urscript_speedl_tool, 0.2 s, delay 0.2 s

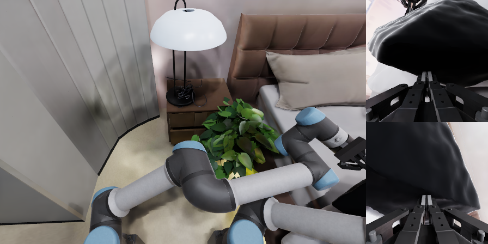R 892 555 37, 5 24 97, 40 -89 20, 1. L 662 558 296, 77 42 -48, -59 75 -29, 1. Camera 1187, 0 73 68, 100 0 0

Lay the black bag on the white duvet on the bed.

speedl(in_tool([-0.011, -0.007, 0.001, 0.00, 0.00, 0.00]), a=5) # right
rq_move(254) # right
speedl(in_tool([-0.006, 0.005, 0.009, 0.00, 0.00, 0.00]), a=5) # left
rq_move(254) # left
